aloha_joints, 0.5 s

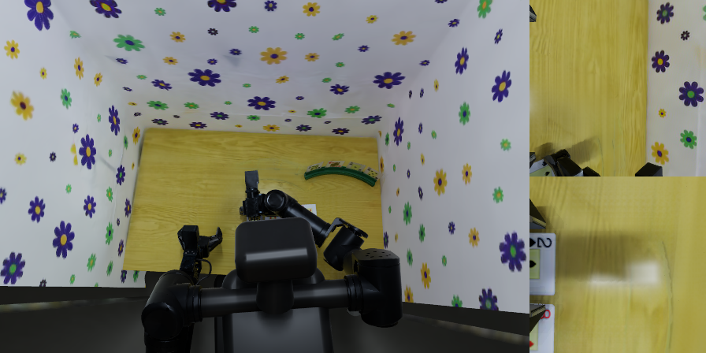R joints -19 -3 50 -74 -94 43 -78, 310 44 16, 7 0 -100, -1 -100 0, 72. L joints 58 10 2 -142 7 30 -1, 244 223 149, 79 -11 -60, -12 -99 2, 107. Camera 20 12 1395, 30 -1 -95, -7 -100 -1
[1.013, 0.171, 0.038, -2.486, 0.125, 0.529, -0.023, 1.00, -0.329, -0.052, 0.873, -1.298, -1.645, 0.743, -1.365, 0.67]

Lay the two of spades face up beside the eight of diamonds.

[1.013, 0.171, 0.038, -2.486, 0.125, 0.529, -0.023, 1.00, -0.335, -0.053, 0.880, -1.297, -1.652, 0.737, -1.363, 0.66]
